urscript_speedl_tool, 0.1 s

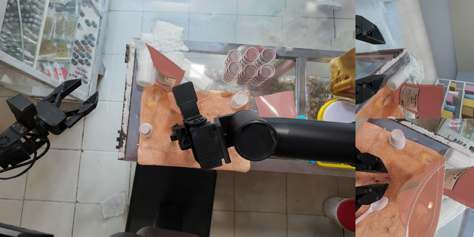R 15 681 64, -16 96 22, 94 8 32, 21. L -269 646 177, 51 47 72, 82 0 -57, 62. Camera 773, 0 99 13, 100 0 0

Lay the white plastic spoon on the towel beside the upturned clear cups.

speedl(in_tool([-0.110, 0.126, -0.021, 0.13, -0.04, -0.84]), a=5) # right
rq_move(201) # right
speedl(in_tool([0.000, 0.000, 0.000, 0.00, 0.00, 0.00]), a=5) # left
rq_move(101) # left
